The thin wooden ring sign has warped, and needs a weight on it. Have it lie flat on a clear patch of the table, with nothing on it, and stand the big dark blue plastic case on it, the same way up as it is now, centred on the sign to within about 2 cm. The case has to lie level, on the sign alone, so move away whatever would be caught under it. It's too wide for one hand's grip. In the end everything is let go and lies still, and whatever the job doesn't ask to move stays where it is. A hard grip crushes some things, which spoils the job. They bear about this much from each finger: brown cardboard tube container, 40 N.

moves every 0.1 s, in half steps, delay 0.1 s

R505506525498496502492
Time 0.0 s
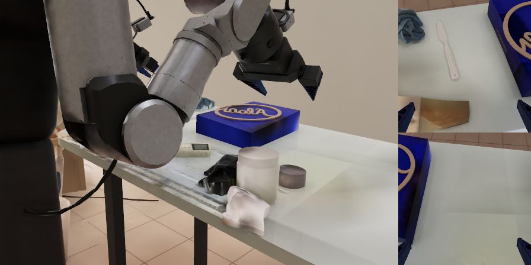C515 R548533444551558564579499438104e479530365 L475534523568557546556500417103e389531459

R507512550493492503492
R509514566491488505482e572480520
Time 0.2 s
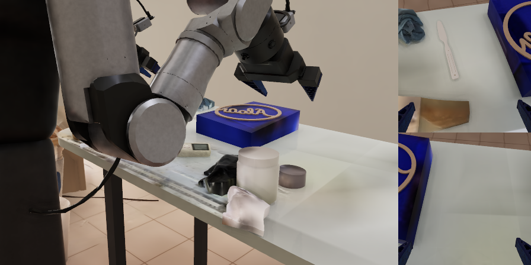C515 R549534447549559564580499440099e482530367 L475534523568557546556500417103e389531459

R510514570491488505485e583474516
R513512563492488503492
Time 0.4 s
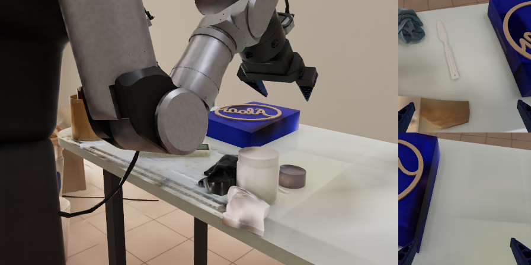C515 R549535452546561564582499442091e486528369 L475534523568557546556500417103e389531459

R509512566491488505485
R510514568491488505486
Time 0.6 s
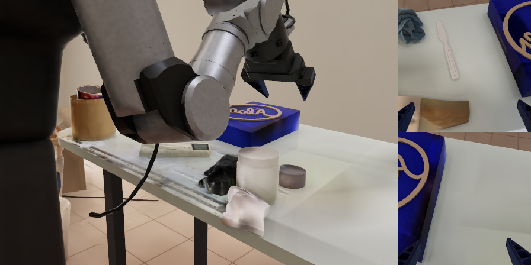C515 R551537460542565564584498446080e494525373 L475534523568557546556500417103e389531459

R508514568491488505491e558464531
R510516568491488505484e558460531
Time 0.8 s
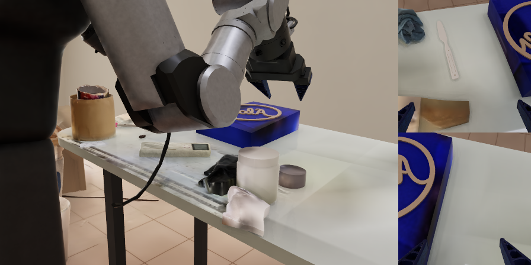C515 R552539467538567564587499450070e499522377 L475534523568557546556500417103e389531459

R515516567492488503486
R508514568493488503492
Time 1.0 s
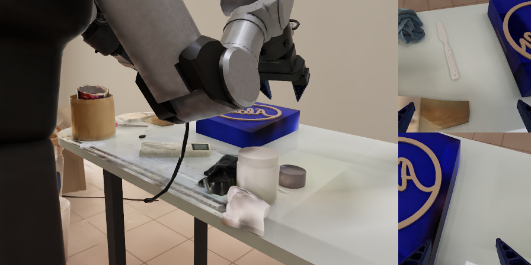C515 R553540473534570563589498454060e504518381 L475534523568557546556500417103e389531459

R508514568491488505485
R510514568491488505485e535448553
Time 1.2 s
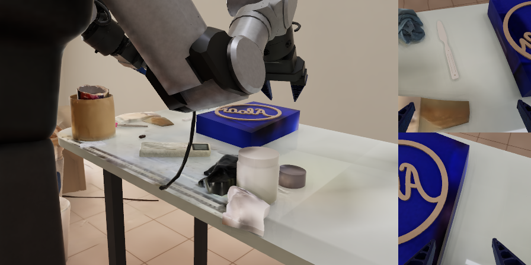C515 R554542480530572562591498458053e507515386 L475534523568557546556500417103e389531459

R511512564493490505491e534446547
R511508536494494501500
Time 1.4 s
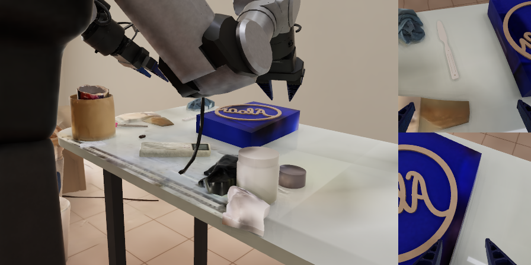C515 R555543487526574562592499462043e510510392 L475534523568557546556500417103e389531459

R506506529496494501486
R506508531496494501486
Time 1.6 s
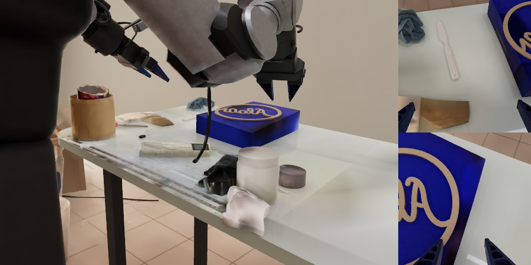C515 R556544491524576561593499464039e512506395 L475534523568557546556500417103e389531459

R503506533496496501492
R502504527496496501500
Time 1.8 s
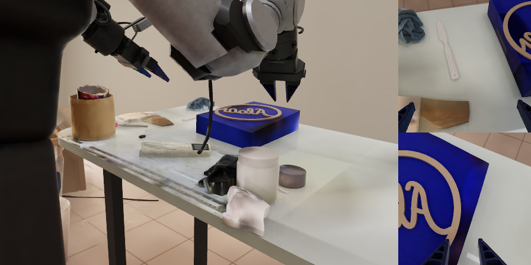C515 R556545494523577560594499465029e512504398 L475534523568557546556500417103e389531459

R501502520e512472516
R502502516500498502500e513476510
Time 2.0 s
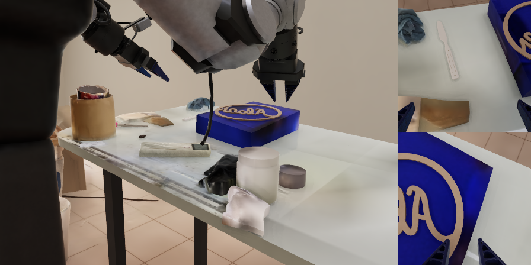C515 R556546496521578559594500467029e513501401 L475534523568557546556500417103e389531459

R506502513498498500500
R504502513
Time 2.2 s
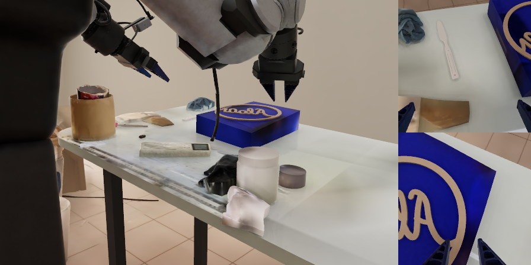C515 R556546498521578559594500467029e514499401 L475534523568557546556500417103e389531459

R500500514498496500500
R500502512
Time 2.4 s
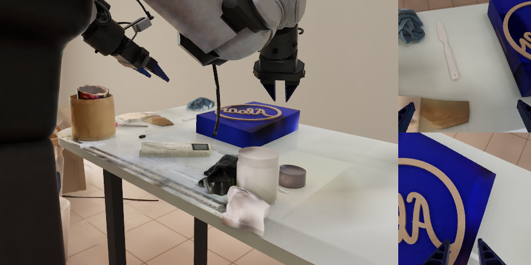C515 R557546499520578559595500468029e514498403 L475534523568557546556500417103e389531459

R502500512
R501500508
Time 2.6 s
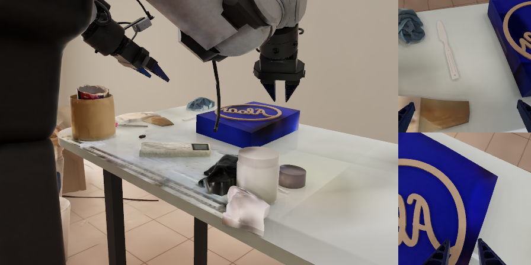C515 R557547500520579559595500469029e514496404 L475534523568557546556500417103e389531459

R499498504e506490501
hold
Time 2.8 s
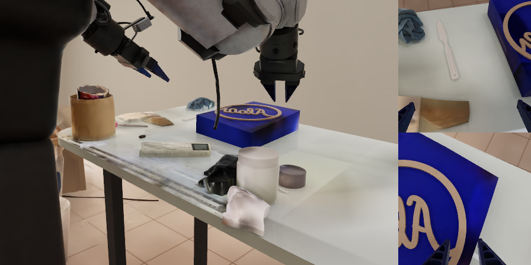C515 R557547500519579559595500469029e514496405 L475534523568557546556500417103e389531459

hold
hold
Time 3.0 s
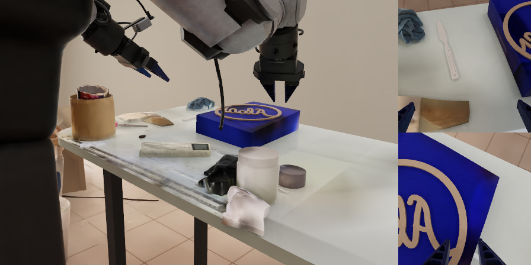C515 R557547500519579558595500469029e514495404 L475534523568557546556500417103e389531459

R500496502
hold
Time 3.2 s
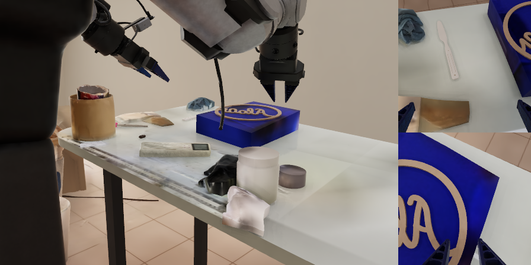C515 R557547500519579559595500469029e514495404 L475534523568557546556500417103e389531459

hold
hold
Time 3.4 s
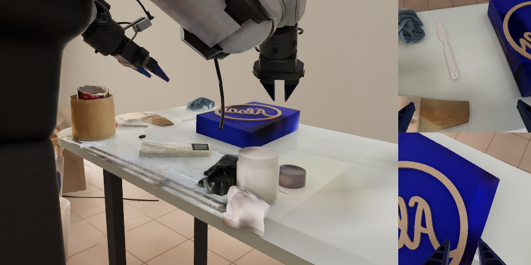C515 R557546500519579559595500469029e514495404 L475534523568557546556500417103e389531459

hold
R505516511
R507526519
R503530521
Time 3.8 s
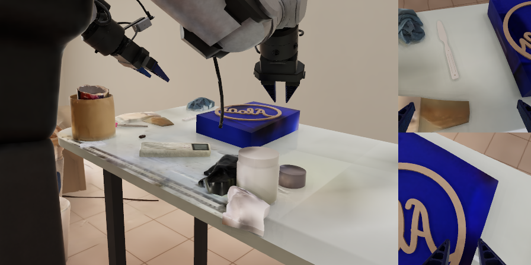C515 R558548502520578559595499469029e514494406 L475534523568557546556500417103e389531459

R502520514
R501518508
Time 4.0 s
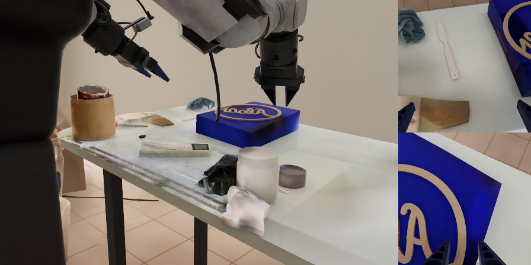C515 R558551504520578559595499469029e513493408 L475534523568557546556500417103e389531459

R499518506
R497516504
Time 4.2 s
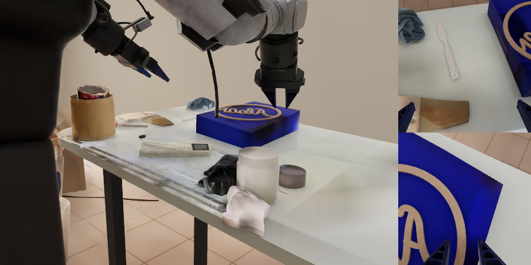C515 R559552504520578559595499469029e512492409 L475534523568557546556500417103e389531459

R497512504e503488507
R499512504e503486507
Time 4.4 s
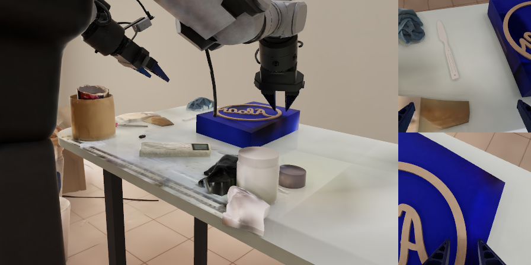C515 R558554505519578559595500469029e512492410 L475534523568557546556500417103e389531459

R504510501
R500510500
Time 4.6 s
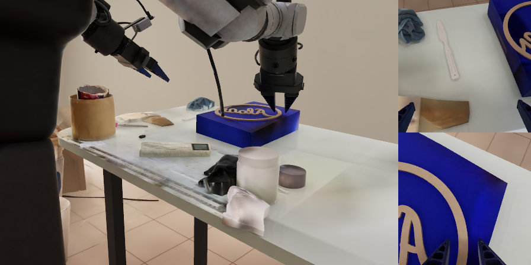C515 R559555505520578559595500469029e512491410 L475534523568557546556500417103e389531459

R496510501
R496506501500498502471
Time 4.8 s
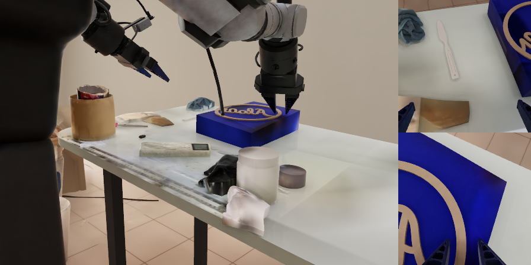C515 R559556505520578559595499469029e512490410 L475534523568557546556500417103e389531459

R496504499500498502471
R500500502500500502485
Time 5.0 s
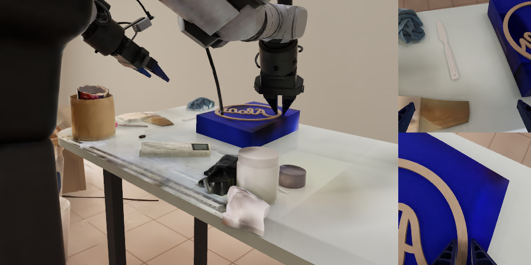C515 R559556505519579559595500469013e512490411 L475534523568557546556500417103e389531459

R500502500500500500492
R498500500500500500492
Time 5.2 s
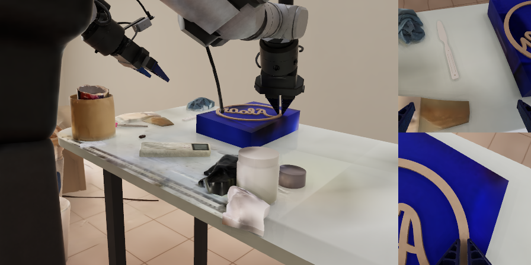C515 R559556505519579559595500469009e512490411 L475534523568557546556500417103e389531459

R496502499500500500492
R500504498
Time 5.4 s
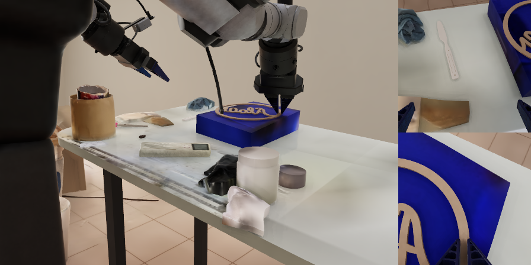C515 R558556506519578559595500469009e512490411 L475534523568557546556500417103e389531459

hold
hold
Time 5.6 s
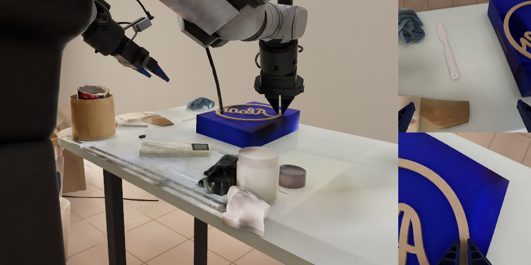C515 R559557505519579559595500469009e512490411 L475534523568557546556500417103e389531459

hold
hold
